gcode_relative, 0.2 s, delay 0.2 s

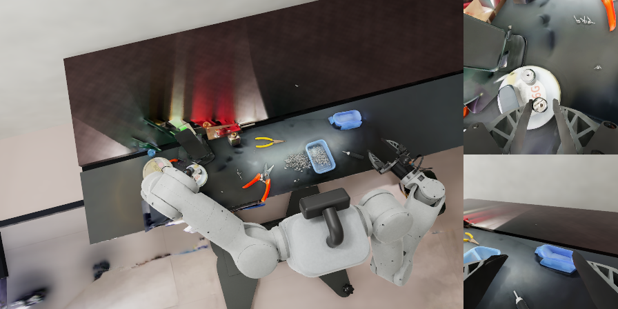R 255 -413 162, 90 34 -26, 35 -94 -2, 82. L 326 355 75, 18 -42 -89, -92 -40 0, 28. Camera 47 249 1413, 25 -6 -97, -25 -97 0

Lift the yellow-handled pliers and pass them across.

T2 G91 G1 X-1.3 Y3.4 Z8.7 A0.0 B0.0 C0.0 S69.3
